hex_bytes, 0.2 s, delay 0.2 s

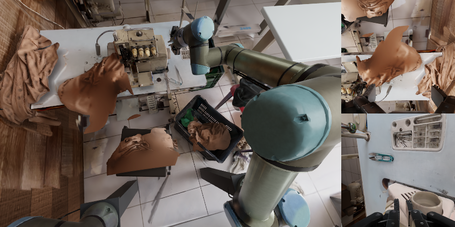R 44 579 593, -32 77 55, 14 61 -78, 13. L -366 266 89, -7 87 49, -99 0 -15, 88. Camera 702, 7 95 30, 100 -8 0

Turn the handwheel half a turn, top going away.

8318BB6A08068027FD353800800800800800800000
